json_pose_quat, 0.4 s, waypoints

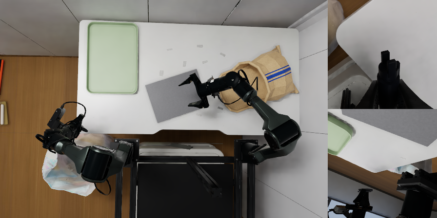R 264 34 173, -17 73 -66, -83 -47 -30, 99. L 103 522 110, 12 -9 -99, 83 -53 16, 15. Camera 160 190 1116, 4 -6 -100, 2 -100 6
{"right": {"position": [0.264, 0.034, 0.173], "rotation": [0.315, -0.815, 0.409, 0.264], "gripper": 0.099}, "left": {"position": [0.103, 0.522, 0.110], "rotation": [0.071, 0.874, 0.479, 0.032], "gripper": 0.015}}

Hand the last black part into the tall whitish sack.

{"right": {"position": [0.260, 0.014, 0.172], "rotation": [0.308, -0.819, 0.402, 0.269], "gripper": 0.100}, "left": {"position": [0.041, 0.566, 0.103], "rotation": [0.007, 0.842, 0.540, 0.016], "gripper": 0.000}}
